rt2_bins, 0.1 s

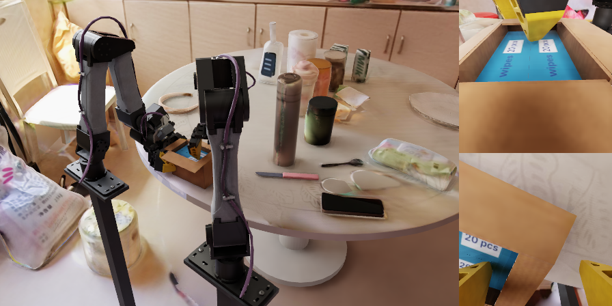R 224 -5 81, -1 2 -100, 50 -86 -3, 76. L 199 104 33, 10 -97 -20, -100 -10 0, 72. Camera -427 -637 730, 61 54 -57, 66 -75 0

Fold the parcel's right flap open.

0 129 121 130 127 128 127 47 128 128 128 128 127 128 101
